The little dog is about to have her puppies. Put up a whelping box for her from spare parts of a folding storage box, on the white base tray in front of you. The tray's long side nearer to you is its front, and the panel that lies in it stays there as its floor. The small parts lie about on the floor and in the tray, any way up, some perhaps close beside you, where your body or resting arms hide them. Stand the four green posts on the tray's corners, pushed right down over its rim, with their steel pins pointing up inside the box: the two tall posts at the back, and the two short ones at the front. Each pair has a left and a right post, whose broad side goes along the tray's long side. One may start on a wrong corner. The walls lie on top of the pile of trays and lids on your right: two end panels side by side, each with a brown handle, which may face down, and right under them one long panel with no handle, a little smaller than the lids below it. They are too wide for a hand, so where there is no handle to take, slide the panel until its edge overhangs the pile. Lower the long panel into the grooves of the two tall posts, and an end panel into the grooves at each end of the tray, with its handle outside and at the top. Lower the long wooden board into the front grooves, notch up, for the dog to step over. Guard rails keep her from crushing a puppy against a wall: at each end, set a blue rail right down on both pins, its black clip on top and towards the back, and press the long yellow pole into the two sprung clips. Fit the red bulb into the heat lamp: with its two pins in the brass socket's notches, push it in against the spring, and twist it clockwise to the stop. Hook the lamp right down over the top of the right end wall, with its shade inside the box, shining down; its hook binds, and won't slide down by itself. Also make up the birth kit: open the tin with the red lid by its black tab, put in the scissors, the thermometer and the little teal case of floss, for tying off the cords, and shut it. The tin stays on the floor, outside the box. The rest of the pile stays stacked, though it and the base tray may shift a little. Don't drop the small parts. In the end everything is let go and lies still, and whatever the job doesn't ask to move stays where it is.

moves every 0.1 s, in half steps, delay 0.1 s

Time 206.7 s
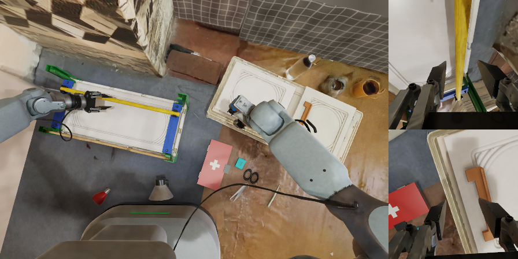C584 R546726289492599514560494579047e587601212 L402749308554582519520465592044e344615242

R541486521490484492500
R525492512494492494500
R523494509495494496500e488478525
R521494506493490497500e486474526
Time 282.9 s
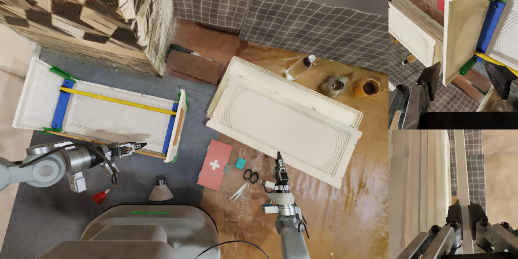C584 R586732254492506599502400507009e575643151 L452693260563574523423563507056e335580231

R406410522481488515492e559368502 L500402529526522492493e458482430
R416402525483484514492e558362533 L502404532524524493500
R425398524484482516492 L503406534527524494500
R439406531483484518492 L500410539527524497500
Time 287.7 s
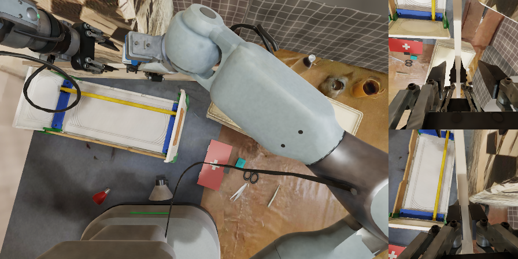C584 R463648311452586518503481598009e567575238 L453630309531594514505483598045e373535231

R492488513497504499492e474454505 L500504507502500503500
R498490516499504496492 L498504508503500505500
R503494512 L498502504
R503496508
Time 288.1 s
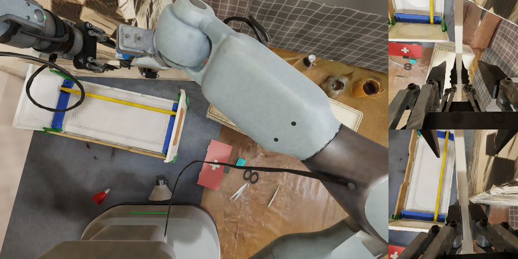C584 R461647312453586518505482598009e564570239 L453631310529594516506482598045e375535232

R507496507e497486495
R507496507e497486495
R507496507
R506498508
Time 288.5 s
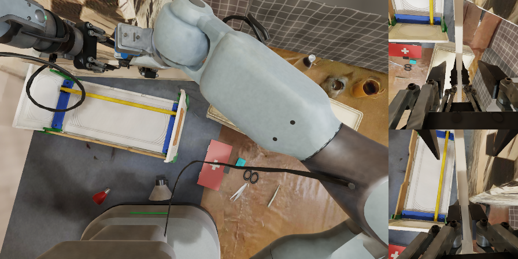C584 R461646312453587517505483598009e563568239 L453631310529594516506482598045e375535232

R503498505
R502498503
hold
hold
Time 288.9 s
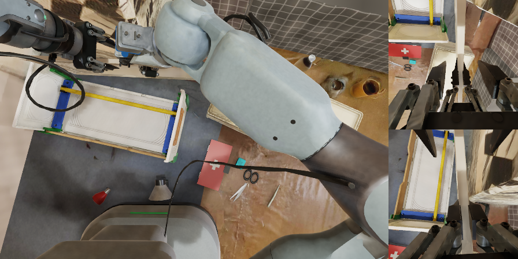C584 R461646313453587518505483598009e563568239 L453631310529594516506482598045e375535232

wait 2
L508526504
L513544508
L514546500
L513538498
L512534499
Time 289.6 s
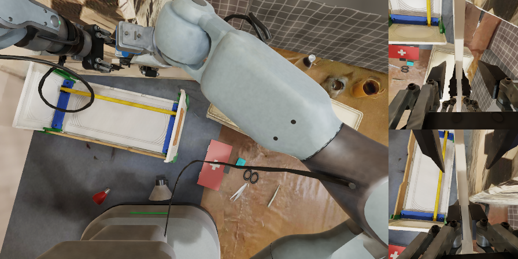C584 R461646313453586518505482598009e563568239 L454638313529594517505481598045e376537235

L512532497
L509524496497500499500e497518517
L506516494e493514512
L507512496
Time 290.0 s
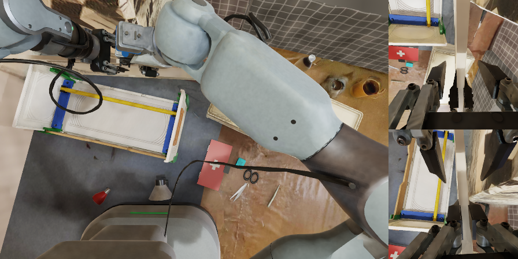C584 R461646313453586518505482598009e563568239 L456643313528594516505481598045e376540238

L509514499
L508518497
L508518497
L508514497
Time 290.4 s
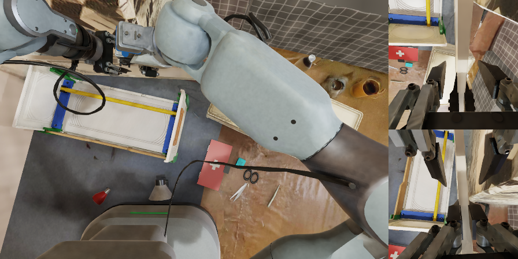C584 R461646313453586518505482598009e563568239 L456645313529594517505481598045e376541239

L507510496500500500460
L505504497500500500460
L506504494497502499468
L504502495497502499488
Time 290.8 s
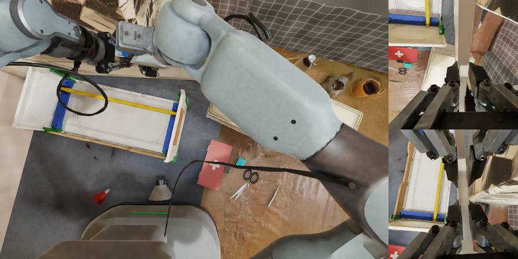C584 R461646313453586518505482598009e563568239 L457646313528594517504481598011e377542240

L503502498500500500492
L503502498500500500492
L503500498500500500492
L503500498
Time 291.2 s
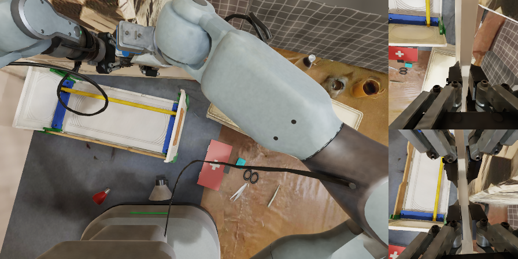C584 R462646313453586518506482598009e563568239 L457647313528594517505481598009e377542240

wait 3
R499500498500500500524
R499500498500500500524
R500502500500500500519
R503504501500502500506 L498498504
R503504501 L498498504
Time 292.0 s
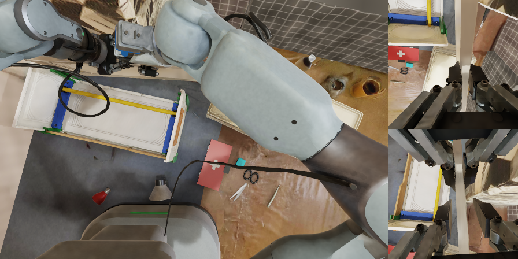C584 R461645313453586518506482598032e563568239 L457647313528595516505482598009e377542240

R503504498 L498498504
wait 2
R516476494
R528450488
R529444493e507456467
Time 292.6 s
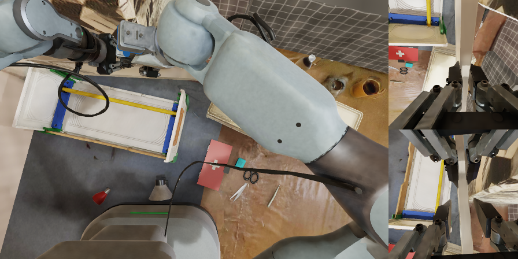C584 R463643312453586518506483598033e564567237 L457647313528594516505482598009e377542240

R524448493504506502540e510456462
R526450492507510503540
R516460492510516508540 L472500509496504501492
R504474495511520509539 L443500519494506502492
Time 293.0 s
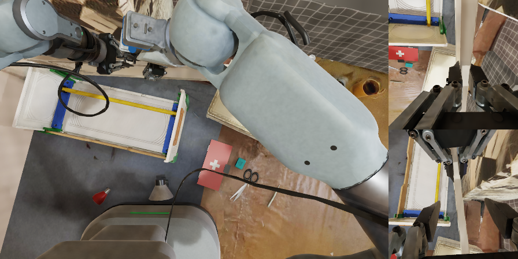C584 R468632311452584524513480597069e568561229 L457647313529595515506482598009e376542240

R496484491508514509527e513478465 L437500525494502502492
R494484492510514508514e507470464 L440500521494504502492e473520506
R502486499512520507500 L437500521494506502492e474524508
R497492492510518508500 L443500523493502500492
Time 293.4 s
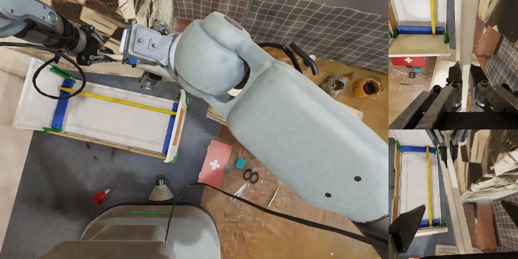C584 R468628311450579537528474592101e572559222 L444647317528596510511487599009e373545241

R494490492509518511500e512492471 L445500522494504502492
R493488493511520512500e509484470 L436500523494506502492
R499492496510518508500 L441500523494502502492
R497494492508518509500 L441500523494502502492
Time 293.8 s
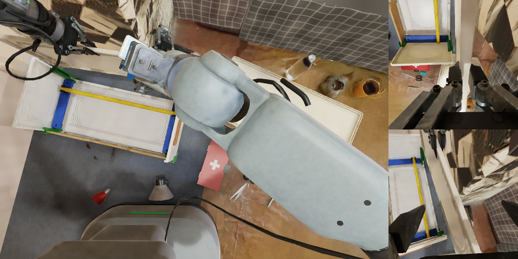C584 R468626311451571550544470585101e575559217 L432646321527596504515492599009e370548242

R496492493511520512500e503488479 L438500522494506502492
R493494493509516511500e496476479 L439500524494504502492
R497498492507516510500 L441500523494502502492
R497494495509520513500 L436500523494504502492
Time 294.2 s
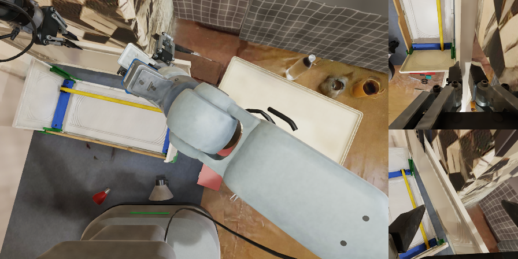C584 R467624311453564562558469576101e576558213 L420646325526597499519496598009e369552244

R496494493508518512500e497490492 L441500523494504502492
R492496491507518514500e493486500 L470500516
R495494496509526518500 L494502506
R494500492509526521500 L503502498
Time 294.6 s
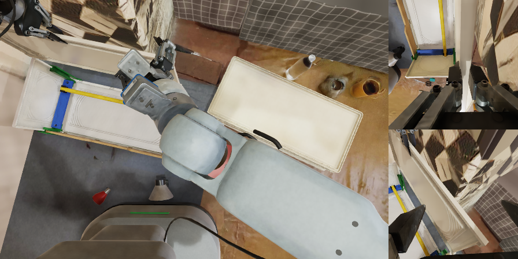C584 R467622311458554573573472563101e575557213 L411646328525597495521499598009e369555247

R488500489509524521500 L503502498e514490500
R489500491507526522500 L503502498e516488499
R488500489506524523500
R489504491504524524500
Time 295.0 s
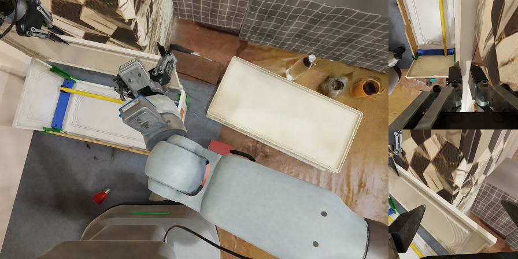C584 R467621311467543584588482544101e572557219 L411646328525597495521500598009e371554247

R490504492502524525500
R489506491501522526500
R488506493502522528500
R488510493499522527500
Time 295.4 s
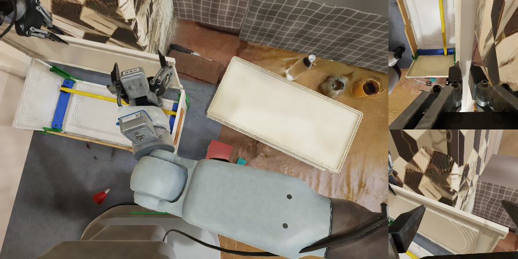C584 R466622310476535590597499526101e566558229 L411646328525597495521500598009e371554247

R488512493497520528500
R489512495494520531500 Le511492498
R489514495491518530500 Le512490499
R491514497491516530500
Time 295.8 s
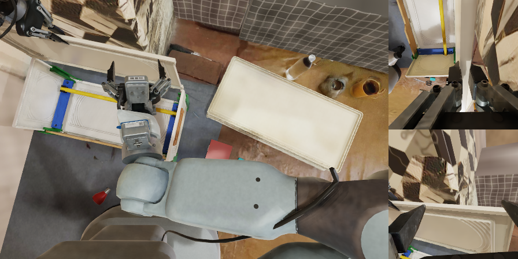C584 R465624309483534593597521510101e560562238 L411646328525597495521500598009e372554247

R492518498490514531500e502552525
R492524498484510530500e518564517
R492526498481510532500
R492528498478504529500
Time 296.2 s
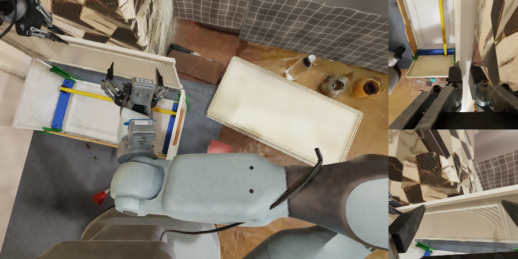C584 R463629307484540590591542498101e562571241 L411646328525597495521500598009e372553247

R490532499476500526500e545574484
R494538502474496522500e548576475
R493544500472490519500
R497546502472486509500
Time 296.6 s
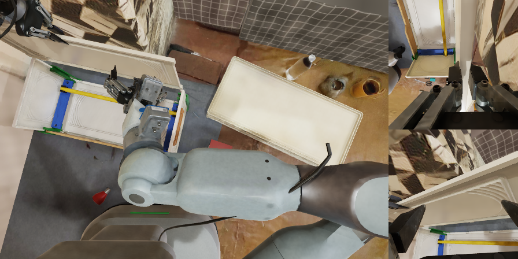C584 R460638306474553581583556490101e569583238 L411646328525597495521500598009e372553247

R495546503472482502500
R496542505476482497500
R501534509484486494500e507524496
R500528507488488493500e501526502
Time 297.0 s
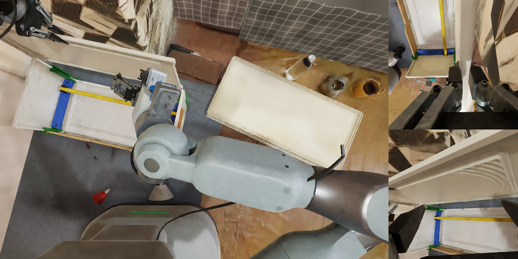C584 R459648305464567565584553491101e574588234 L411646328525597495521500598009e372553247

R502516506493494497500 Le509492499
R502512506493496497500 Le509492499
R499514503492494496500
R498514504495494496500
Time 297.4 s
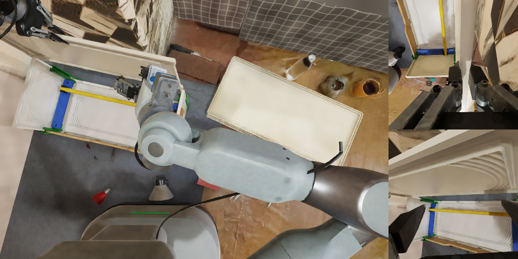C584 R459652304463573558586550493101e574592234 L411646328525597495521500598009e373552247

R499512503495494496500e497522507
R498516501494494494500e497526507
R496512505495494496500
R498510504495494496500
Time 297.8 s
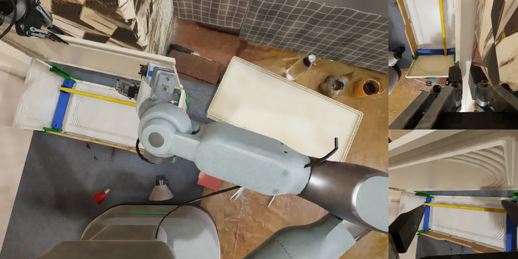C584 R459656304463577552588546495101e573594236 L411646328525597495521500598009e373552247

R501504504
R498500504
hold
hold
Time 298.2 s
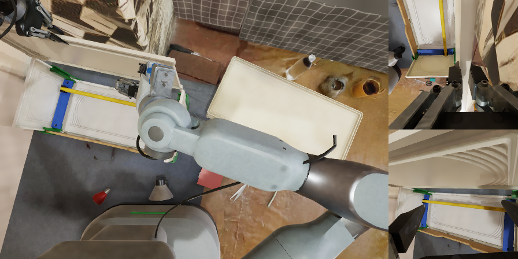C584 R459657304463578550589545496101e573594236 L411646328525597495521500598009e374552247

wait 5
L496520501501500509492
L494540502504500517492
L498552497502500513492
L498554494
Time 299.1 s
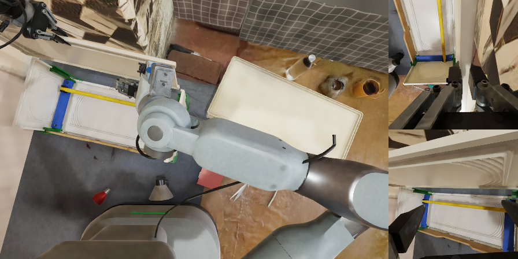C584 R458657305463578550589545496101e572594237 L411651329519598497521499598009e376552247

L497554495
L501552494
L507536496499500498492
L508524494
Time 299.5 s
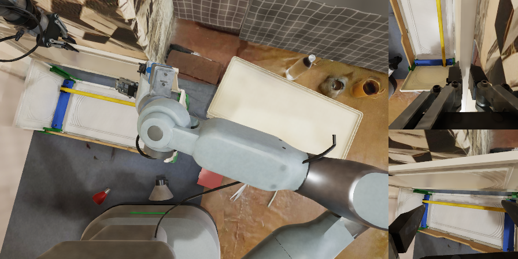C584 R458657305463578550589545496101e572594237 L411661329518598497521499598009e376555249

L501524497499500496492
L492530498498500494492e476528507
L486540500e475534509
L491538501498500497492
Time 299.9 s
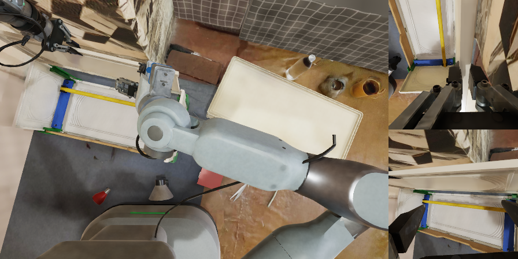C584 R458657305463578550589545496101e572594237 L411666328520598497521499598009e374558250

L497528502
L495522503
L495520503
L496520501
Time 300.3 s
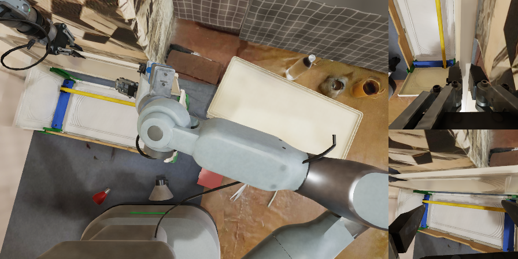C584 R458657305463578550589545496101e572594237 L410672328522598496521499598009e373562252

L496518501
L494516499
L493516500
L494518499
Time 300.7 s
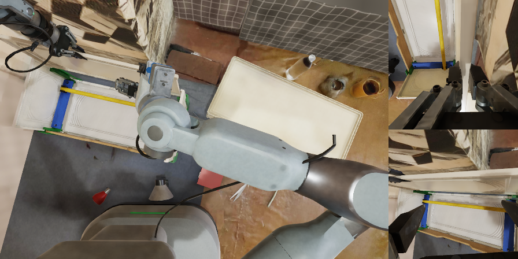C584 R458657305463578550589545496101e572594237 L410675329522598496521499598009e372563253

L496512501
L496506501
L496502501
hold
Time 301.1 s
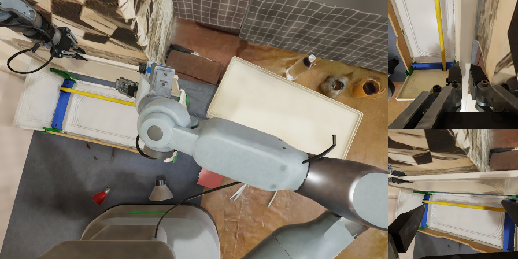C584 R458657305463578550589545496101e572594237 L410677328522598496521499598009e372564253

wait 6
L502504503
L502506506
L502508503
L503506501
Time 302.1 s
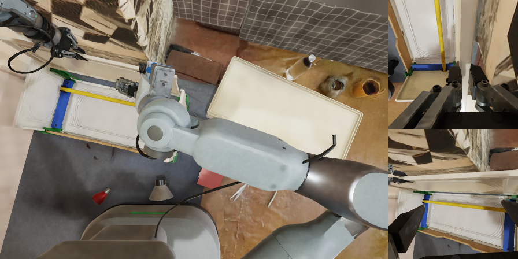C584 R458657305463578550589545496101e572594237 L409678329521598496521500598009e372565253

L503506501
L503506501
L503508501
L503508501
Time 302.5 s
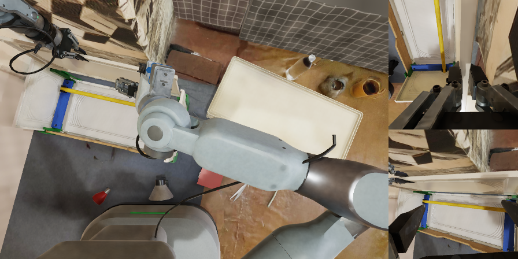C584 R458657305463578550589545496101e572594237 L409679329522598496521500598009e373566254

L503510501
L503510501
L506508498e494510502
L511506498e493508500
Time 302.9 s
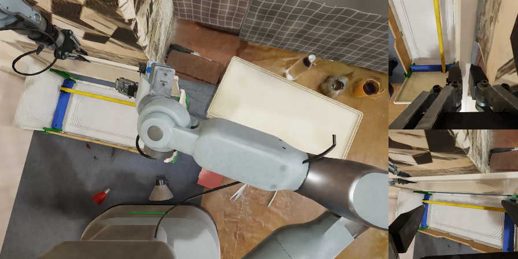C584 R458657305463578550589545496101e572594237 L409681329521598496521499598009e373567254

L512502497
L508502497
L504500499
L503500498
